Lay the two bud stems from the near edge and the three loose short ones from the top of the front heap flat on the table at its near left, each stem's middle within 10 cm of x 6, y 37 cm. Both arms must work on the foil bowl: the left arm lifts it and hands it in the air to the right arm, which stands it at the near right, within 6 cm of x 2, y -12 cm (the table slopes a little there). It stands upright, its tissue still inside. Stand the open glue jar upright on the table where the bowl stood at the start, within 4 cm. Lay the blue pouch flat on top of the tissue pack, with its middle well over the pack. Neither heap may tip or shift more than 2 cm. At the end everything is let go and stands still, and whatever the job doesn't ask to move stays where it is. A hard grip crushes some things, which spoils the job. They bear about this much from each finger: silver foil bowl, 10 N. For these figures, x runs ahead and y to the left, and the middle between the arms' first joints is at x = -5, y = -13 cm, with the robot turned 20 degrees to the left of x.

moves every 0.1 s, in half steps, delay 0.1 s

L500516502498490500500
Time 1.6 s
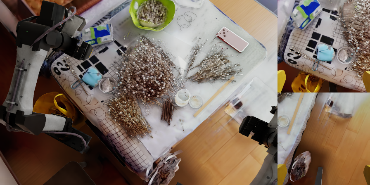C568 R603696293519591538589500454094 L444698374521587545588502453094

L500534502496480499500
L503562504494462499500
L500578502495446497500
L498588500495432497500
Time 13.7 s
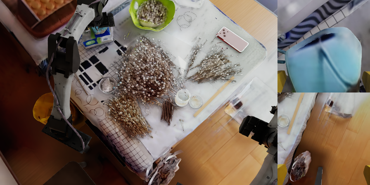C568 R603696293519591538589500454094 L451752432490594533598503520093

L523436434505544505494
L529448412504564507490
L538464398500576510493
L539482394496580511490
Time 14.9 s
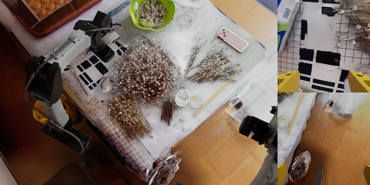C568 R603696293519591538589500454094 L462745391508596527566515426056

L536502390492582512493
L539506394492580512490
L539508394492580512493
L540510396492578512491
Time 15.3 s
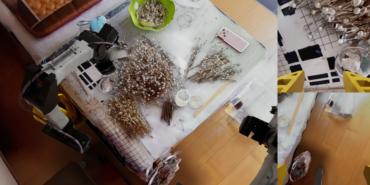C568 R603696293519591538589500454094 L468746376510598519530515406043

L540512396492578512493
L542514399492578510490
L542518399492578510493
L543518401492576512491
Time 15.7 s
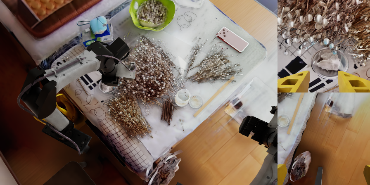C568 R603696293519591538589500454094 L477749362510599511489512401031

L542520399492576512493
L543524401491574514490
L539530402489574517493
L532536408489572517496
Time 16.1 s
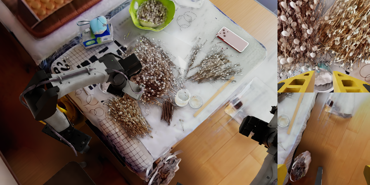C568 R603696293519591538589500454094 L488752346507600505447508416018

L529536412489570517500
L520532428490554512500
L511532445492540510500
L504530462493522506500
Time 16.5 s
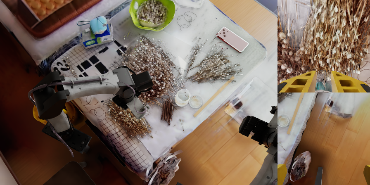C568 R603696293519591538589500454094 L492756337502600501426502433017

L498534470495512505500
L493530477495506505500
L490522480495504507500
L492516483495504505500
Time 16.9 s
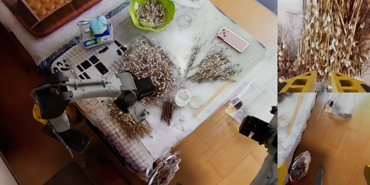C568 R603696293519591538589500454094 L493758335502600500424502435017

L492514483495504505500
L492514483495504505500
L492514483495502505500
L493510485
L496506491
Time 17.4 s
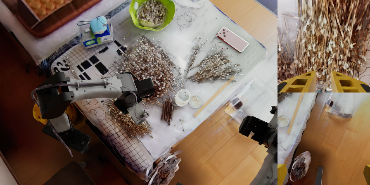C568 R603696293519591538589500454094 L492760334500600499423500436017

L499502494
hold
hold
hold
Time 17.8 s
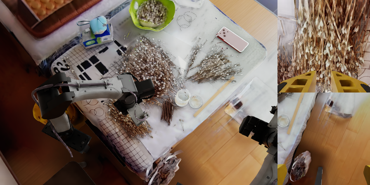C568 R603696293519591538589500454094 L492760333500600498423499436017

hold
L502508500500504500500
L504516499500510500500
L506522501500508500500
L508522500500506500500
L506518501
L506514501
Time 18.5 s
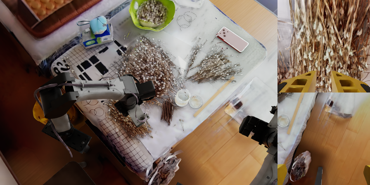C568 R603696293519591538589500454094 L492764333499600498422498438017

L504508501
L504502501
L504500501
L504500501
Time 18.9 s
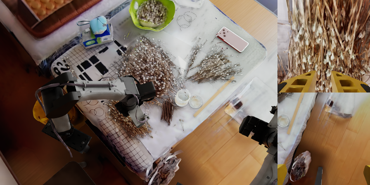C568 R603696293519591538589500454094 L493765333499600498422498438017

L504500501
L504500501
hold
hold
hold
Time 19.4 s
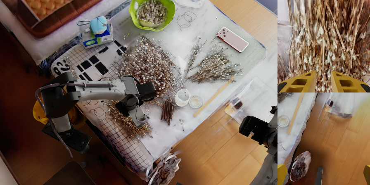C568 R603696293519591538589500454094 L493765333500600498421498439017

L500504500
L500510500
L500512500
L500512500
